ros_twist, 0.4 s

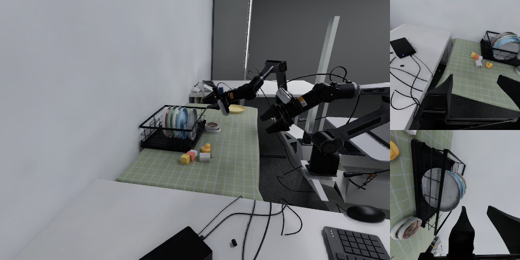R 467 -24 247, 91 -20 -35, 39 17 91, 50. L 220 296 263, 82 -1 -58, 5 -100 8, 99. Camera 404 1121 576, 10 -92 -39, -99 -11 0

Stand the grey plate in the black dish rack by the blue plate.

right_twist: {linear: {x: 0.002, y: -0.005, z: -0.001}, angular: {x: 0.00, y: 0.00, z: 0.00}}
right_gripper: {position: 0.050}
left_twist: {linear: {x: 0.000, y: 0.000, z: 0.000}, angular: {x: 0.00, y: 0.00, z: 0.00}}
left_gripper: {position: 0.100}
